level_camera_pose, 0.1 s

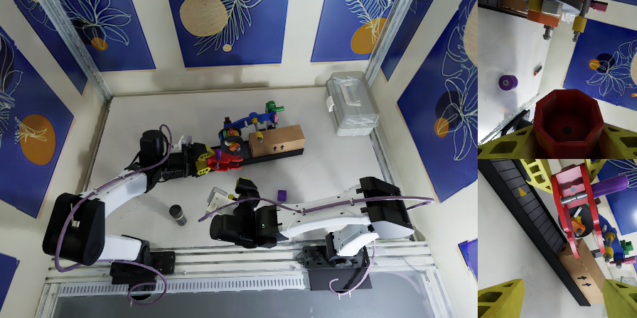R -32 744 360, -23 38 90, 44 -78 44, 55. L -112 747 469, 94 25 23, 17 -94 30, 40. Camera 941, -3 85 53, 100 3 0
R492686340477538590544422544055 L472687367594525523517406530040

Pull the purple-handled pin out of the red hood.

R495678343471541586545426550040 L467675375587509548505401511028
